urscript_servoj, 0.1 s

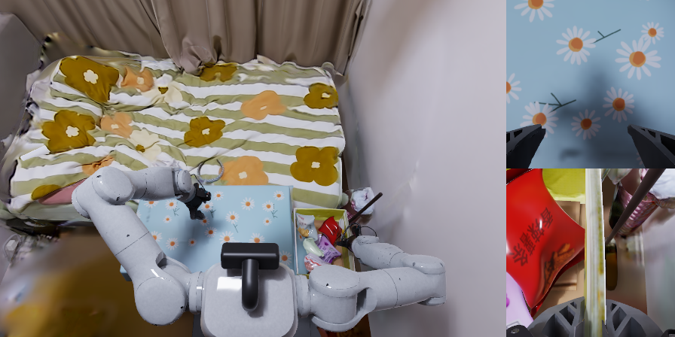R joints -51 -15 -10 -85 95 4 -11, 307 -437 -45, 41 -1 -91, -2 -100 0, 8. L joints -35 -55 77 -103 -65 6 -28, 375 207 149, 1 -26 -96, -100 -3 0, 61. Camera -102 -13 1311, 50 1 -86, 2 -100 0
servoj([-0.8856, -0.2701, -0.1688, -1.4880, 1.6546, 0.0759, -0.1883]) # right
rq_move(229) # right
servoj([-0.6069, -0.9608, 1.3377, -1.7978, -1.1414, 0.1020, -0.4814]) # left
rq_move(56) # left

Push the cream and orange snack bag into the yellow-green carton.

servoj([-0.7798, -0.0845, -0.1360, -1.6775, 1.6489, 0.2051, -0.2076]) # right
rq_move(255) # right
rq_move(53) # left
